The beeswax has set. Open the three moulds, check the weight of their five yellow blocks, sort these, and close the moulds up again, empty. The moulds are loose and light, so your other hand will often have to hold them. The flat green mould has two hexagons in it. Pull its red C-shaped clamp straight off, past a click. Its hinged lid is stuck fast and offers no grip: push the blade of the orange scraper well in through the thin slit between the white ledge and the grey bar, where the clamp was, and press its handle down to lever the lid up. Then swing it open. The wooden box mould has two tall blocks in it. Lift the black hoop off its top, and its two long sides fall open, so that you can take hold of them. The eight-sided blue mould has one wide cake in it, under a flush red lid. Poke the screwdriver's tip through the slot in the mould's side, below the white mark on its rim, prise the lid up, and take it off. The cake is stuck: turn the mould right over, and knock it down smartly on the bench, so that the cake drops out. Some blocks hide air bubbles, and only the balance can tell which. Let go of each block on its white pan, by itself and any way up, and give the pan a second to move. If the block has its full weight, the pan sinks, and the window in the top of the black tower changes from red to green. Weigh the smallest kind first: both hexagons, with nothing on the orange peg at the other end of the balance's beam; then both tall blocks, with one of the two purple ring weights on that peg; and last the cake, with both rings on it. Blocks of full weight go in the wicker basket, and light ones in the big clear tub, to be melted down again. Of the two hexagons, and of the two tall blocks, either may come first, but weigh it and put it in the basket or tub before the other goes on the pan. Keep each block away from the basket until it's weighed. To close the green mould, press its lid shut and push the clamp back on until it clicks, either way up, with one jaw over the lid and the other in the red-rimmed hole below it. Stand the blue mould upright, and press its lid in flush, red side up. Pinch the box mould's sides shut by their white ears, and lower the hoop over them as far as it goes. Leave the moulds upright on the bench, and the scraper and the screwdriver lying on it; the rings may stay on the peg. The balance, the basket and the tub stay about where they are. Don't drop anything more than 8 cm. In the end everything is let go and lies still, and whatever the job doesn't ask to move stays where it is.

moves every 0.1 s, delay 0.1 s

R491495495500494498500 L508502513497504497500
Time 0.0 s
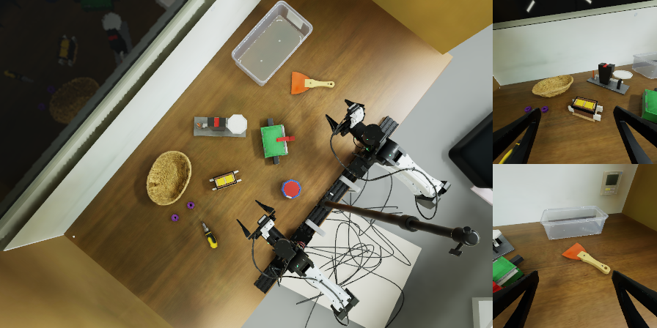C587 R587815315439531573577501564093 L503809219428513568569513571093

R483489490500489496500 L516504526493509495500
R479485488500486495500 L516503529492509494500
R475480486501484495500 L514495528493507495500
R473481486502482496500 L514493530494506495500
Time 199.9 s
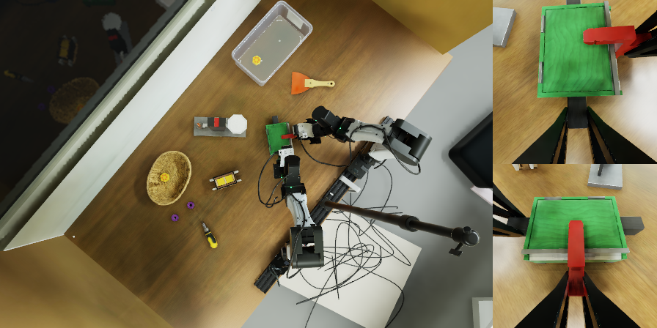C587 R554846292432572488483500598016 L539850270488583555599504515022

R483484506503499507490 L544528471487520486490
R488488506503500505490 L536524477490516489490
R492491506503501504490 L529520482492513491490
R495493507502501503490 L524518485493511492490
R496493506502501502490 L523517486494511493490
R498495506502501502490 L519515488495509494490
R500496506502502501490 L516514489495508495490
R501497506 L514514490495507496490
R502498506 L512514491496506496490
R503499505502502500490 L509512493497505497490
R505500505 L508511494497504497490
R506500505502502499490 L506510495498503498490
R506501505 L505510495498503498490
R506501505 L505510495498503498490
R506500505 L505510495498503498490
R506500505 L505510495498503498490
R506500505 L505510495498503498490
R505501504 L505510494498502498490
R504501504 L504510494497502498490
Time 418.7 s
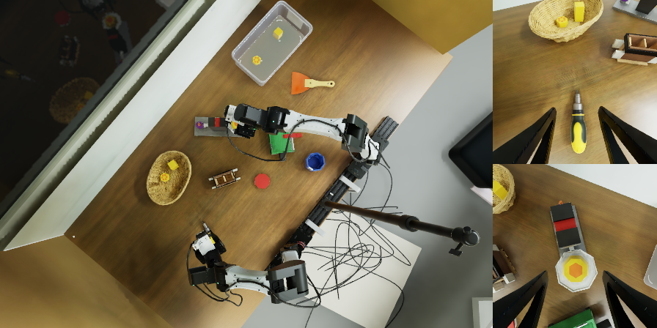C587 R493818301449585512524500597069 L463833192466574558586500551054

R497512501
R499507501
R499502501
hold
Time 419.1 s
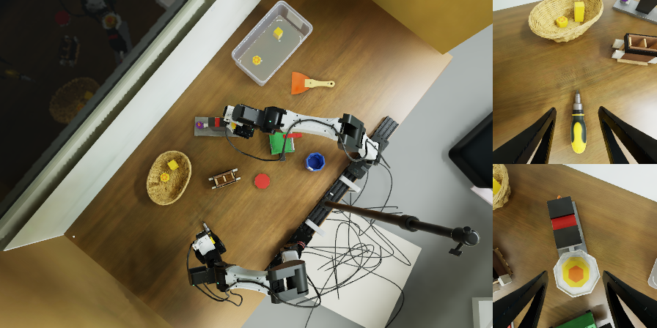C587 R492822301451586512524500597069 L463833192466574558586500551054

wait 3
R499506498500500499500
R499512496500499497500
R499516495500499496500
R500514495500498497500
R501511496500499497500
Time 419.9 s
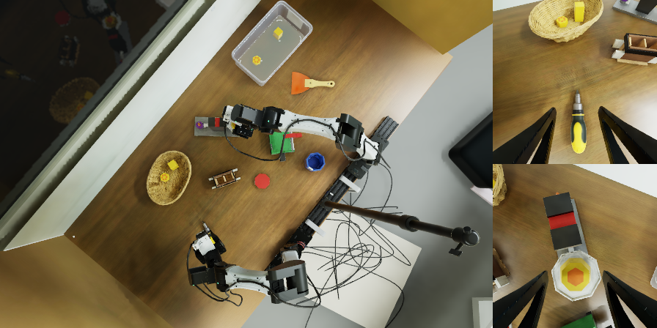C587 R492825301452587511524501597069 L463833192466574558586500551054

R501509496
R501511496500499497500
R501513496500499497500
R501513496500499497500
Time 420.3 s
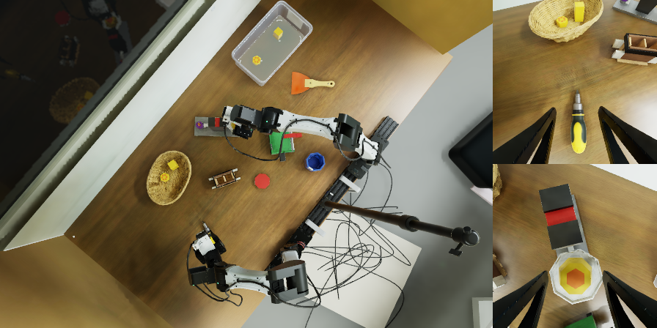C587 R492827301454588511524500597069 L463833192466574558586500551054

R501511496500499497500
R501508496
R501505496
R500503497
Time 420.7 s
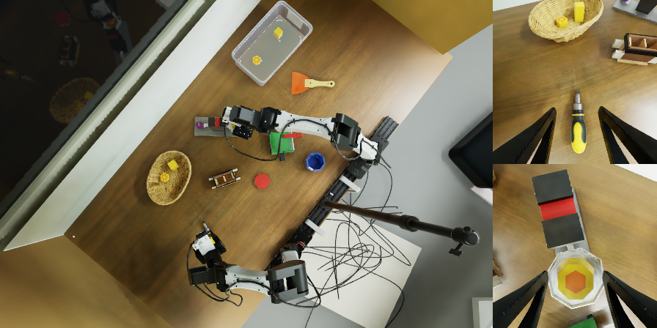C587 R492830301456589511524500597069 L463833192466574558586500551054

R500502497
R500502496
R501503496
R500502497
R501503497
R500502497
R500501497
R500501497
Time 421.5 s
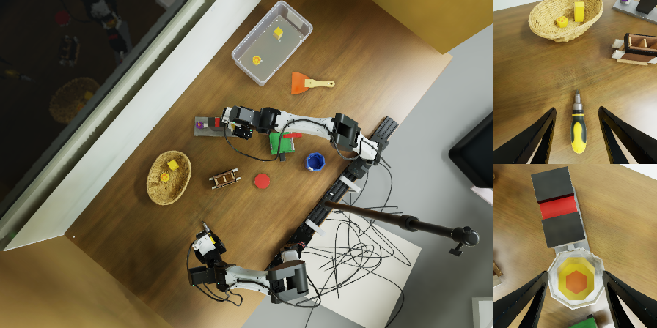C587 R492830301456589510524500597069 L463833192466574558586500551054

hold
hold
hold
hold
R501501501500500500460
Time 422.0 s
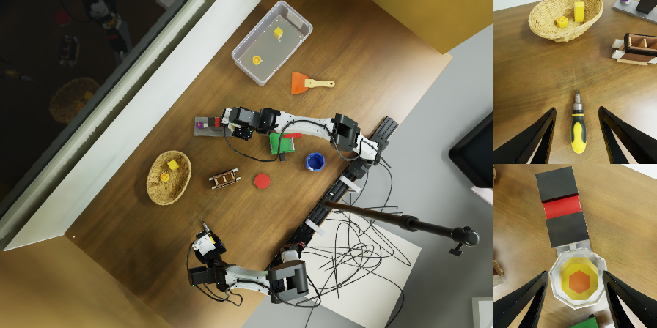C587 R492830300456589510523500597069 L463833192466574558586500551054

R501501500500500500460
R501501500500500500460
R501501501500500500460
R501501500500500500460
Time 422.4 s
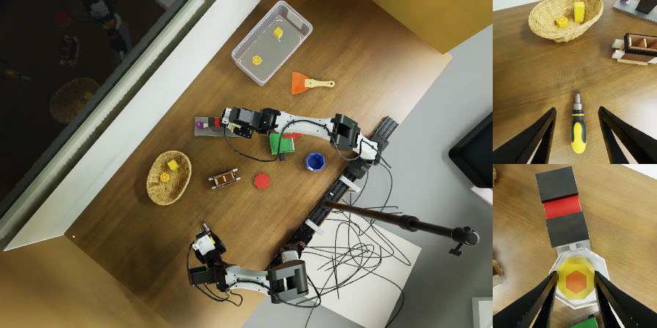C587 R492830300456589510523500597047 L463833192466574558586500551054

R501501500500500500460
R501486503501500503490
R501472505502501506490
R501464505502501507490
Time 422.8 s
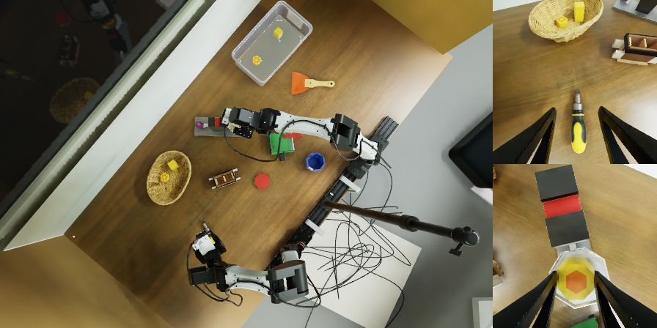C587 R492830300456589510523500597047 L463833192466574558586500551054

R500457505502501509490
R503438512502502509490
R508425520502503508490
R503431519503503509490
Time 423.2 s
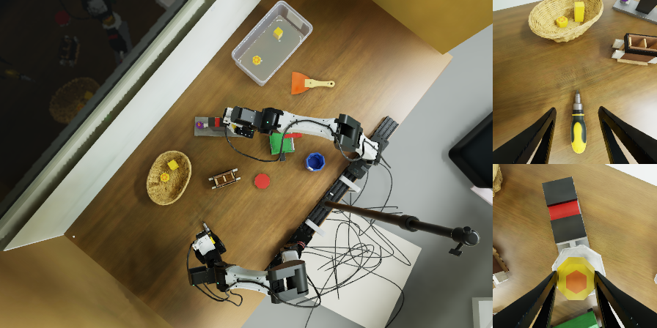C587 R494825300457589510524500597047 L463833192466574558586500551054

R502443530504505511490
R509461536503506509490
R515473544503507507490
R514476537503506506490
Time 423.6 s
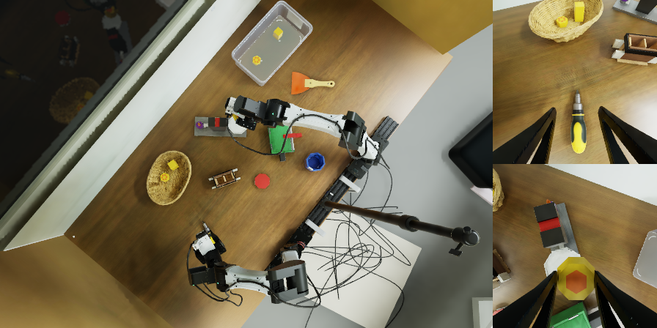C587 R496816309453587514529500596047 L463833192466574558586500551054

R516477534503505506490
R515476535503505506490
R517475539504506506490
R514475534504505506490
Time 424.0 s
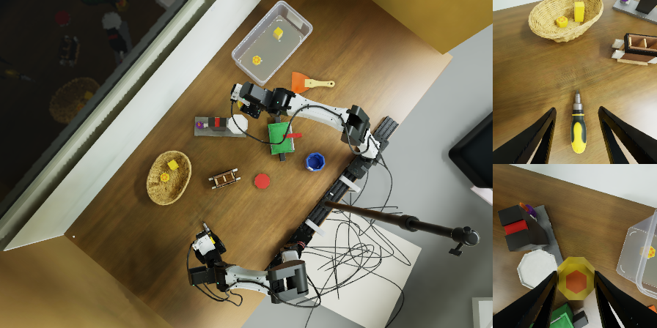C587 R500817321454587519536499593047 L463833192466574558586500551054

R515477534503505506490
R515479535503505506490
R517481541503506505490
R515481534503505505490
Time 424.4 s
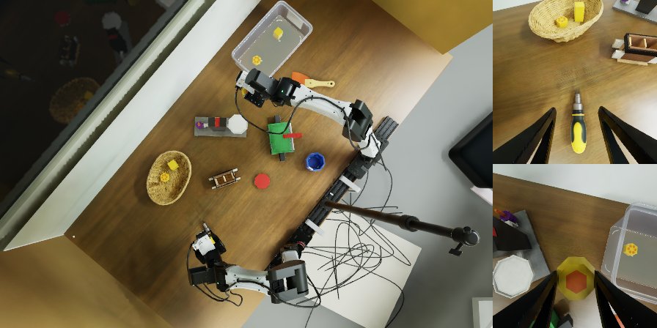C587 R504817332454586523543499590047 L463833192466574558586500551054

R512480535503505505490
R510481536504505506490
R511482542504506506490
R508483537504505505490
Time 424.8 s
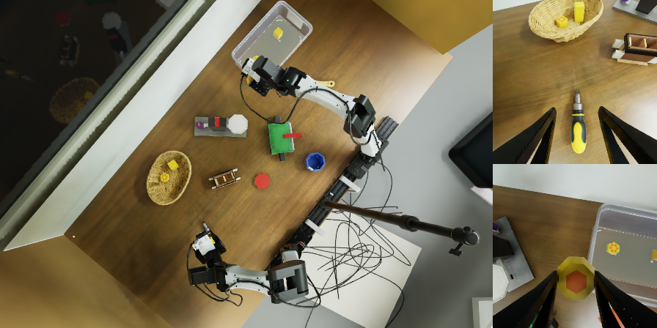C587 R508816343454584527549498587047 L463833192466574558586500551054

R509484538503505505490
R508486540503505505490
R511488546503506505490
R509489538503505504490
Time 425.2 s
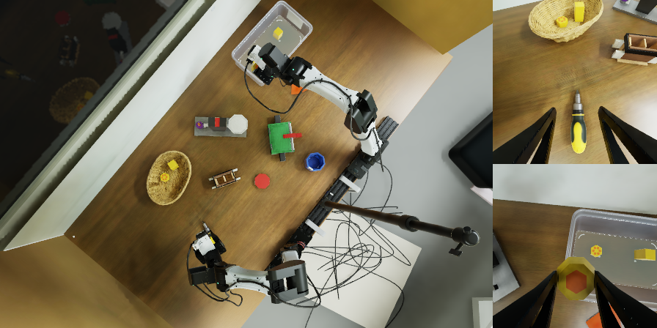C587 R512815355454583532555498584047 L463833192466574558586500551054

R510489538503505504490
R510489539503505504490
R513489544503506504490
R512491536503505503490
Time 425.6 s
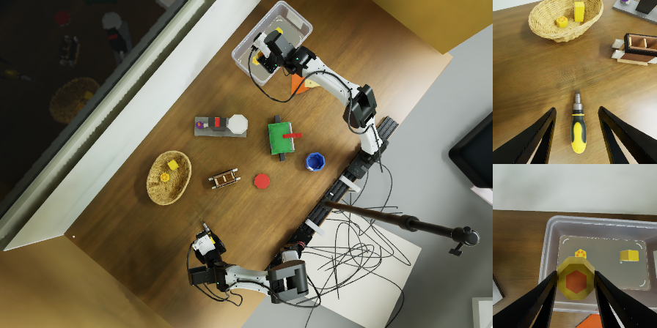C587 R516815366455582536560498580047 L463833192466574558586500551054

R512494536502505502490
R511496537502505502490
R513499543502506503490
R513499534501505502490
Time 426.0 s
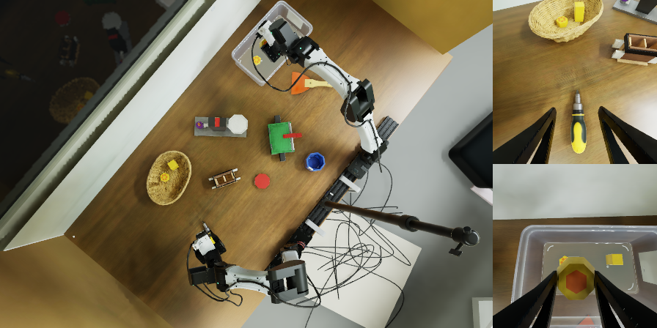C587 R520816378456581540566498575047 L463833192466574558586500551054

R509510525500504500490
R503519517499502500490
R501529517498502499490
R500520514
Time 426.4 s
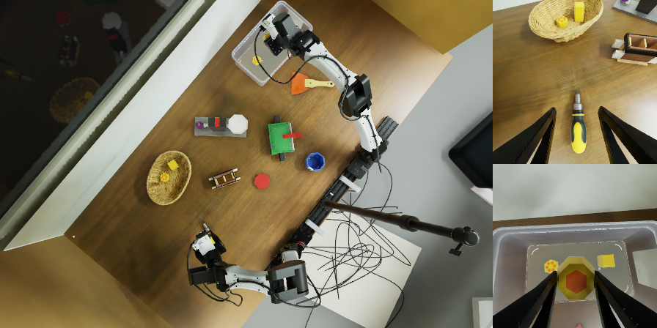C587 R523823385460582540569499572047 L463833192466574558586500551054

R501520512499501500490
R500519511499501500490
R500525510498501499490
R501525508
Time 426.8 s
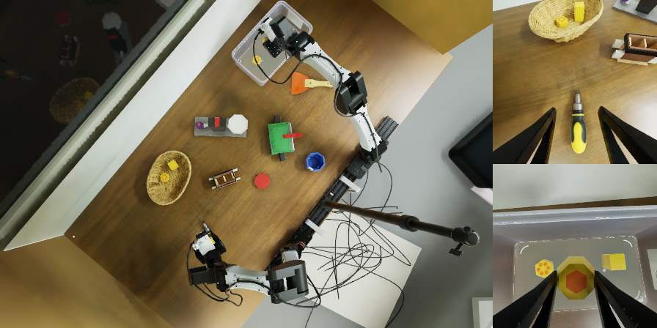C587 R523833386463585537569499572047 L463833192466574558586500551054

R501523508498501499490
R501516508499501499490
R502514508499501499490
R502512508499501500490
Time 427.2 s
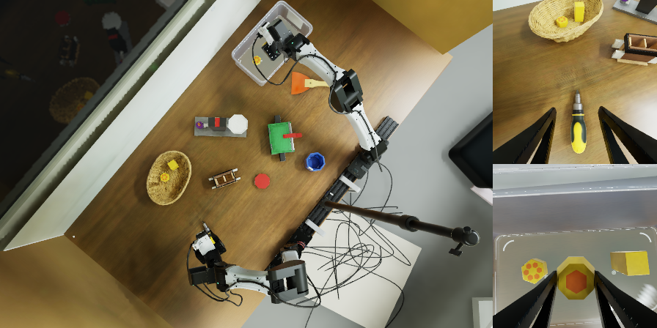C587 R523844386466588533569499572047 L463833192466574558586500551054

R501507508499501500490
R501502509
R501501509
R501501508500501501490
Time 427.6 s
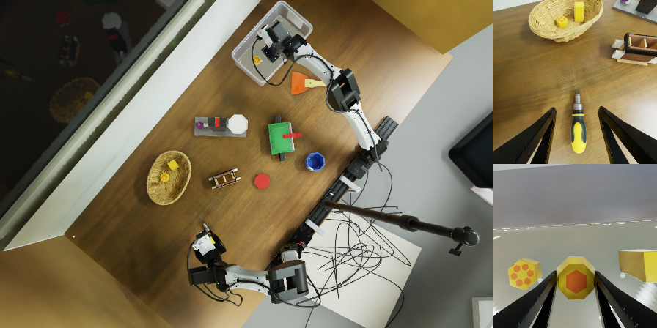C587 R523849386468589531569500572047 L463833192466574558586500551054

R502503508
R502504508500501500490
R502501508
R502500507
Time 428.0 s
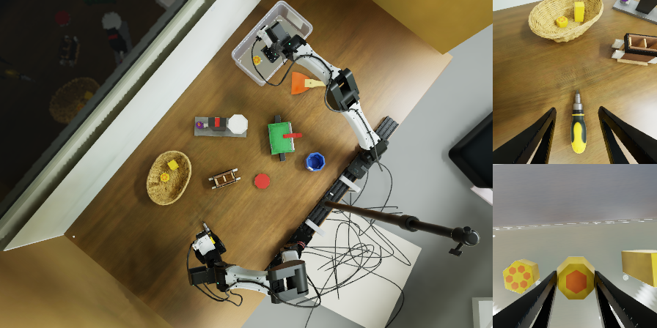C587 R523851386468590531569500572047 L463833192466574558586500551054

R503501506
R503501506
R503501506
R503501506
R504501505
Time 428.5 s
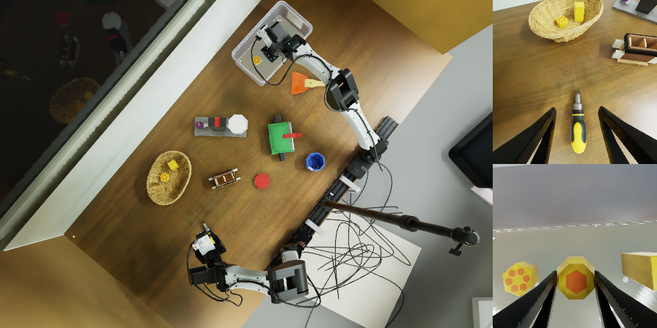C587 R522851386468589531569500572047 L463833192466574558586500551054

R503501504
R502501503
R502501501
hold
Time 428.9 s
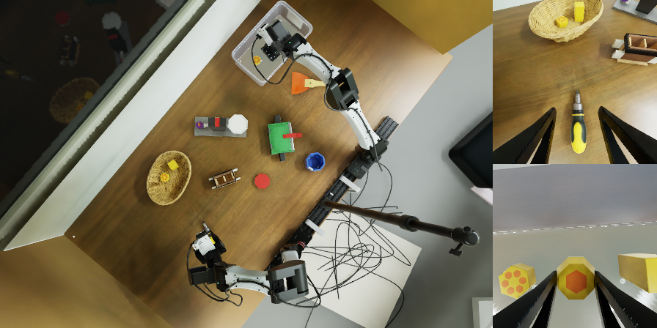C587 R523851387468589531570500572047 L463833192466574558586500551054

hold
hold
R501501499499499500514
R501501499499499500511
R500501499500500500510
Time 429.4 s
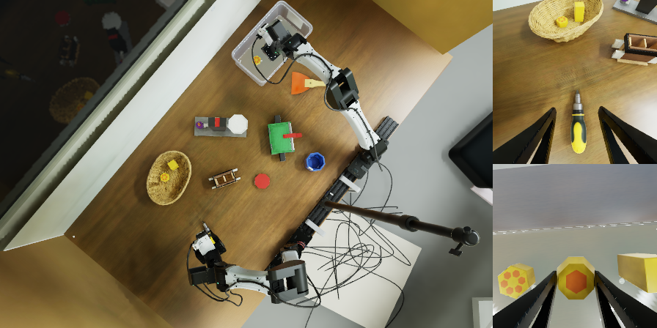C587 R523851388468589531570500572053 L463833192466574558586500551054

hold
R498499498
R498499498
R495476501503499503500
R493452504507499506500
R495431503508500507500
R496411501508500507500
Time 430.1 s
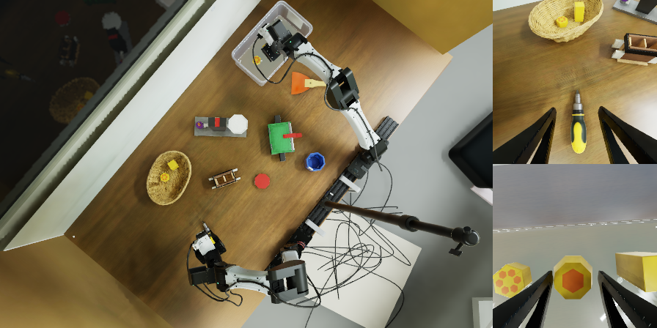C587 R524850388468590531570500572058 L463833192466574558586500551054

R496418501508500507500
R492410506511500509500
R494407504510500509500
R495422503509500508500
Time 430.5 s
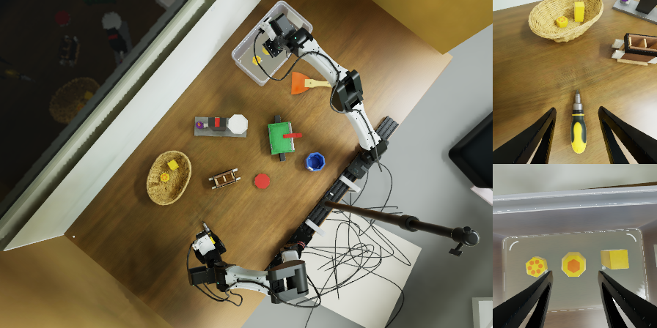C587 R525837387467588533570500572058 L463833192466574558586500551054

R489432492511497510500
R487446475509495509500
R486451462508493509500
R486458467506493507500
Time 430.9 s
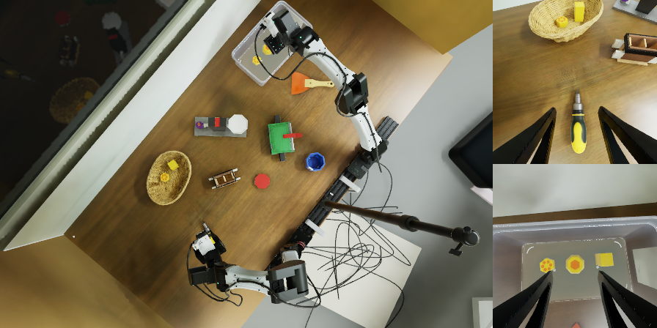C587 R524822385461584538569499573058 L463833192466574558586500551054

R489465464505493506500
R494473462504493505500
R498477455502493504500
R495473466503494504500
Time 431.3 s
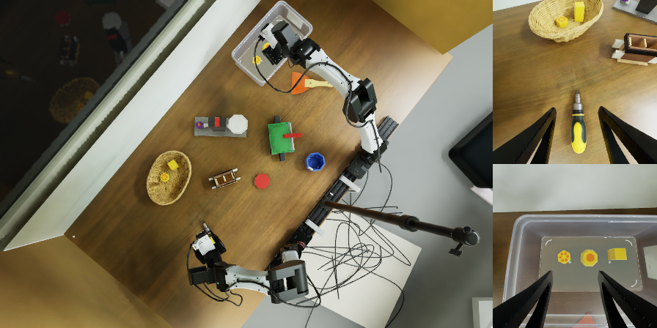C587 R522820373457582536564500577058 L463833192466574558586500551054

R494470466504493505500
R495472463504493505500
R496475454503492505500
R494474465503494505500
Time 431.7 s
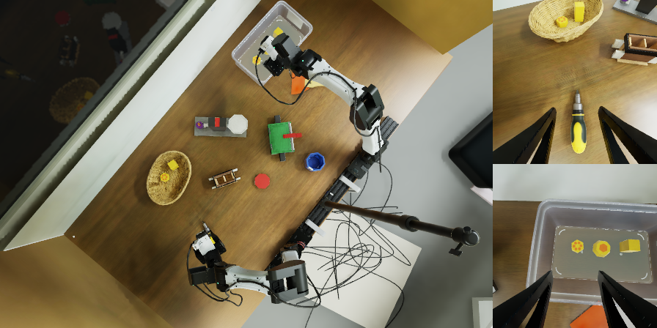C587 R522819363455583534560500580058 L463833192466574558586500551054

R494474465503494505500
R496477464503494505500
R497479455502494505500
R496477467502495505500
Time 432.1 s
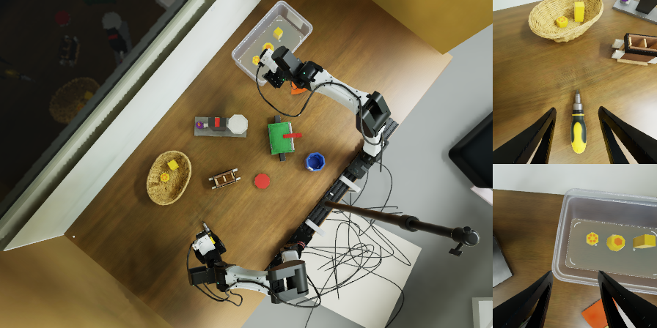C587 R522819350452582530553500585058 L463833192466574558586500551054

R496476468502496505500
R497478465502496505500
R497480456502495505500
R496479453502494506500
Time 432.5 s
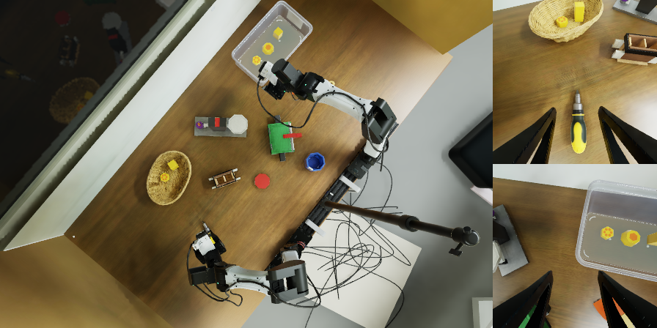C587 R522819340450582527548501588058 L463833192466574558586500551054

R497478455502494506500
R498480456502495505500
R498481471502497505500
R498482471502498505500
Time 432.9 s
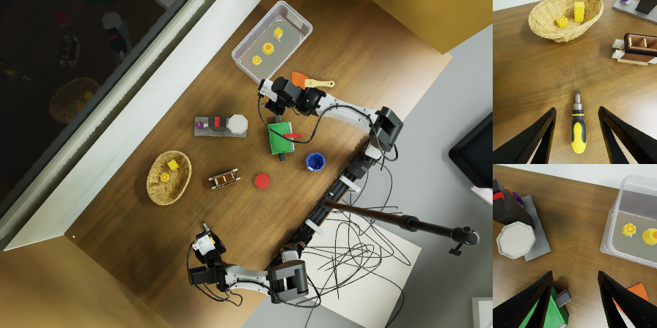C587 R521818322446582521539502592058 L463833192466574558586500551054

R499482468502497505500
R499483459502496504500
R498481471502498505500
R499482472502498505524
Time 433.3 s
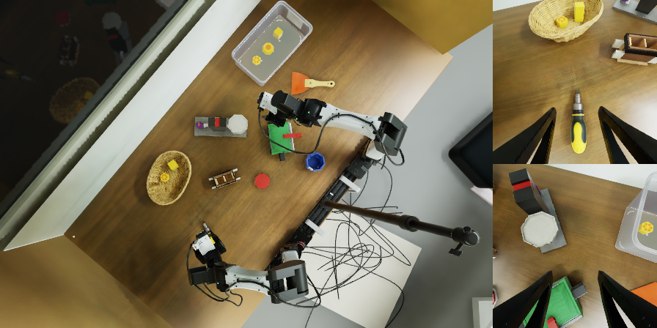C587 R521818311445582517533502595058 L463833192466574558586500551054

R500483469502498505524
R499484459502496505511
R498482471502498505500
R499483473501499505500
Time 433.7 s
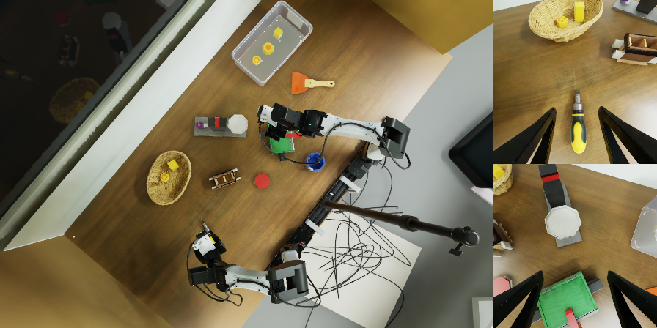C587 R521817299444581514527502596081 L463833192466574558586500551054

R500484470501498505500
R500484460501496505500
R499483472501498505500
R499483473501499505500
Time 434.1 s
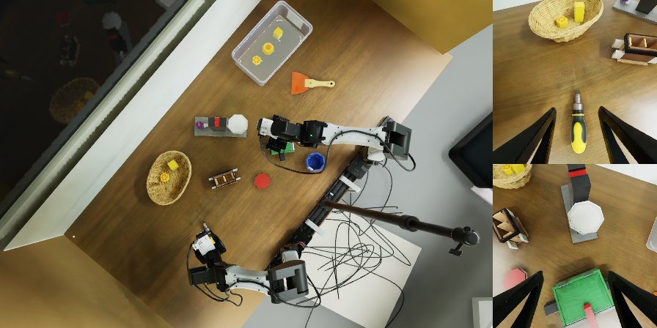C587 R521817288443581510520502598081 L463833192466574558586500551054

R499484470501499505500
R500484460501497505500
R498485458500496505500
R496487460500497504500
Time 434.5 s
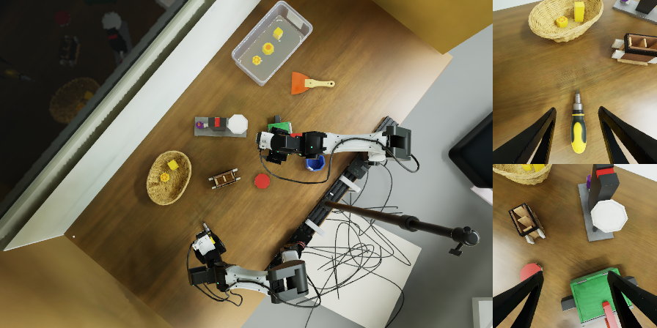C587 R520817276442581506514502599081 L463833192466574558586500551054

R494488460500497504500
R494488473500499504500
R493488473500499504500
R493488469501499504500
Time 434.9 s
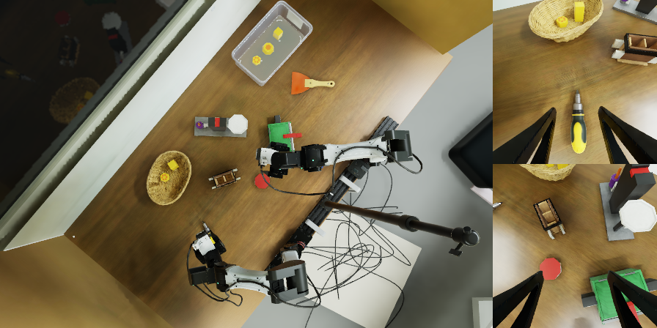C587 R521817264442581502508503600081 L463833192466574558586500551054

R493488459500497504500
R492486471500499504500
R493494476500500504500
R494503476500499503500
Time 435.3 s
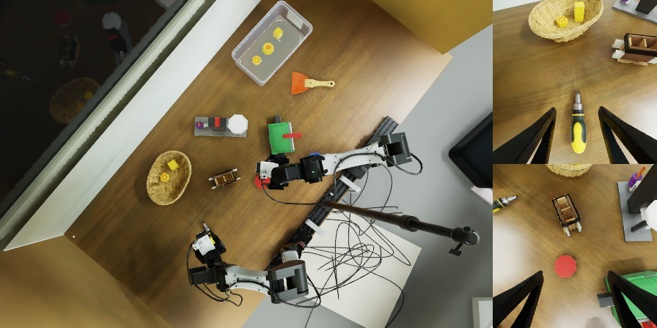C587 R521818252442581499502503600081 L463833192466574558586500551054

R496511468500498503500
R498510477
R501521488
R500529496501502501500
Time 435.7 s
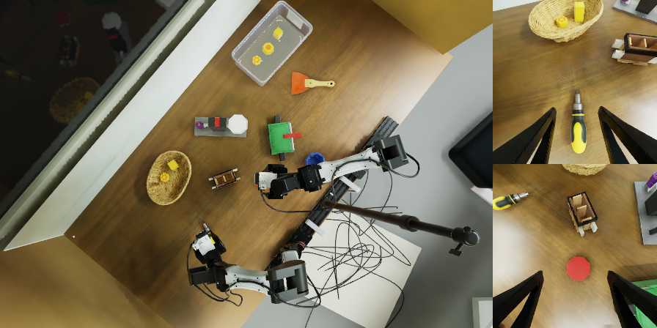C587 R520822243440580496497503600081 L463833192466574558586500551054

R502535498
R504529498
R500521500
R496514502500502502500
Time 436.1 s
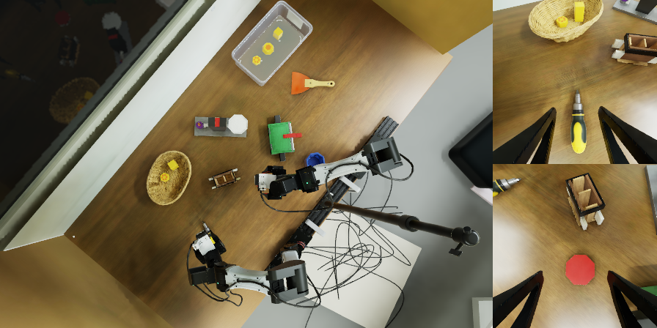C587 R520833242441581496497503600081 L463833192466574558586500551054

R495513504500503503500
R497513505501503502500
R498510505501503501500
R497508506501503501500
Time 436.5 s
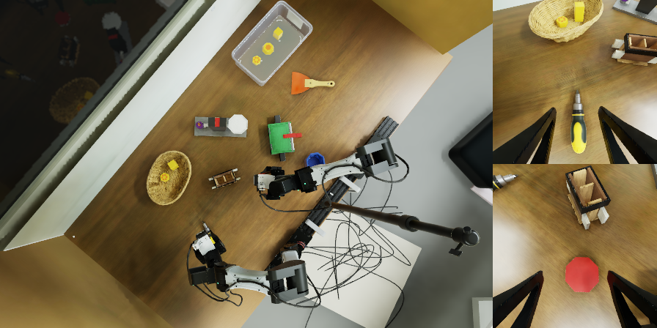C587 R519838242440580496497503600081 L463833192466574558586500551054

R496506506501503502500
R496506507501503502500
R497507508501503501500
R497505508501503501500
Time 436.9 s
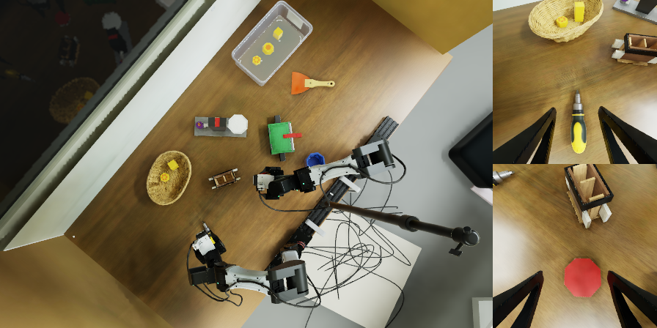C587 R519841242439579496498503600081 L463833192466574558586500551054

R498502507501503501500
R499500506501503501500
R498498505501503501500
R498498505501503501500
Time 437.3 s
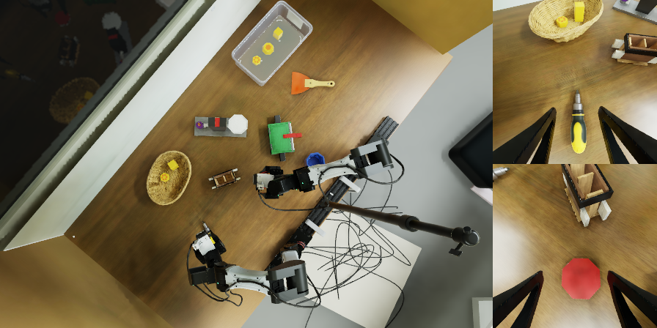C587 R518842243439579496498503600081 L463833192466574558586500551054

R498498505501503502500
R498498504
R499499503
R500499502
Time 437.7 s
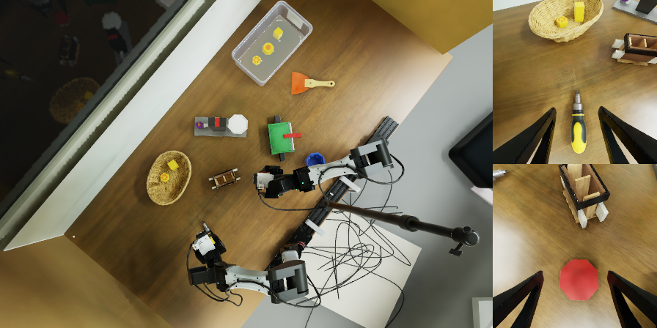C587 R518842243438579498500502600081 L463833192466574558586500551054

hold
hold
hold
hold
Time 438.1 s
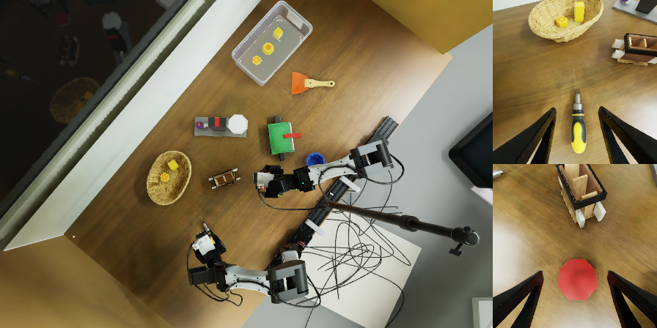C587 R518842244438579499501502600081 L463833192466574558586500551054

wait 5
R501505500500499498500
R502511500501499496500
R502515500501498495500
R502514499501498495500
R502512499501498496500
R501510498500498497500
R502512497500498496500
